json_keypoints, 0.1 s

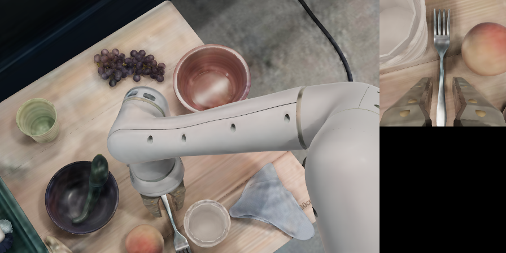R 472 -95 40, -33 10 -94, 29 96 1, 27. Camera 242 24 1248, 26 -20 -94, -61 -80 0
{"arm": {"points": [511.1, -107.0, 152.9, 465.3, -117.0, 40.1, 478.6, -72.4, 40.3]}}

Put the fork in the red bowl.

{"arm": {"points": [507.9, -106.8, 146.1, 462.1, -116.8, 33.3, 475.3, -72.5, 33.4]}}
